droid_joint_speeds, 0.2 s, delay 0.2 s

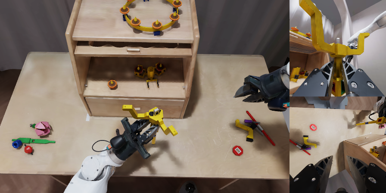R joints 51 -38 -81 -78 -39 -59 -12, 464 -358 238, 16 37 -92, 13 91 39, 38. L joints 94 -86 -68 -86 -25 -33 -47, 390 -84 231, 43 -75 50, -87 -50 1, 18. Camera 94 -45 861, 52 -1 -85, -1 -100 0

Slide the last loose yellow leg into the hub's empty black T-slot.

[-0.22, -0.23, -0.40, 0.14, -0.16, 0.34, -0.47, 0.56, 0.00, 0.00, 0.00, 0.00, 0.00, 0.00, 0.00, 1.00]
